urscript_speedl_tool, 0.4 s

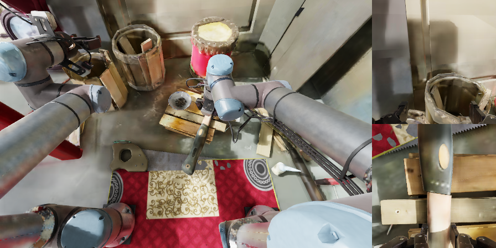R 103 647 379, 1 100 3, -92 0 39, 35. L -367 373 549, 13 42 90, 99 0 -14, 88. Camera 764, -1 89 45, 100 1 0

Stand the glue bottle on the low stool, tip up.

speedl(in_tool([0.011, -0.067, -0.164, 0.00, 0.00, -0.22]), a=5) # right
rq_move(81) # right
speedl(in_tool([0.000, 0.000, 0.000, 0.00, 0.00, 0.00]), a=5) # left
rq_move(0) # left
